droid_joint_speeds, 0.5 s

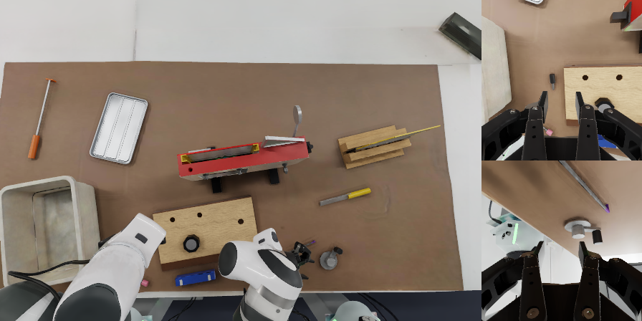R joints 23 5 28 -133 -14 92 -6, 228 -204 84, -26 -69 -68, 93 -38 3, 47. L joints -12 -34 -20 -144 4 115 -34, 361 251 231, 15 19 -97, 13 -98 -17, 38. Camera 451 16 885, 13 -3 -99, -1 -100 3

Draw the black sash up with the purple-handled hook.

[0.31, 0.16, 0.23, 0.11, -0.51, 0.15, -0.29, 0.46, 0.24, 0.39, 0.02, 0.60, -0.35, -0.21, -1.09, 0.56]
